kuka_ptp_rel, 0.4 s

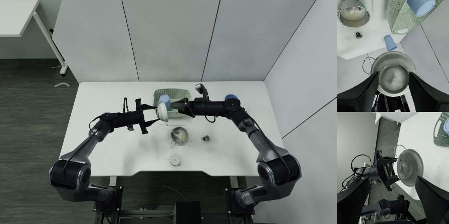R joints 19 92 -67 76 53 -26, 324 -11 310, 22 91 -36, 21 -41 -89, 75. L joints -11 87 -49 -87 49 -38, 332 85 239, 40 -82 -40, 88 23 42, 49. Camera -84 10 1015, 48 2 -88, 2 -100 -1

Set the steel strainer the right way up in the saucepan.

R: GRIP(76.4)
L: PTP_REL {A1 -0.01, A2 0.10, A3 -0.14, A4 0.10, A5 0.04, A6 -0.10}
L: GRIP(5.1)
